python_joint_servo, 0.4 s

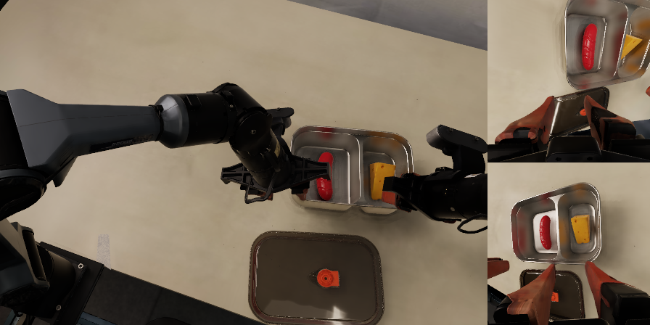R joints 2 88 -47 35 47 -31, 288 -203 114, 21 40 -89, 19 -91 -37, 45. L joints -43 105 -70 -18 45 -46, 245 -24 98, 5 -33 -94, 20 -92 34, 46. Camera -9 -38 720, 41 14 -90, 32 -95 0
right.servo_j([0.026, 1.544, -0.823, 0.616, 0.821, -0.541])
right.gripper.move(0.045)
left.servo_j([-0.750, 1.824, -1.219, -0.322, 0.790, -0.806])
left.gripper.move(0.046)

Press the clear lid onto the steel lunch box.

right.servo_j([-0.012, 1.441, -0.691, 0.555, 0.923, -0.586])
left.servo_j([-0.884, 1.699, -0.989, -0.300, 0.630, -0.953])
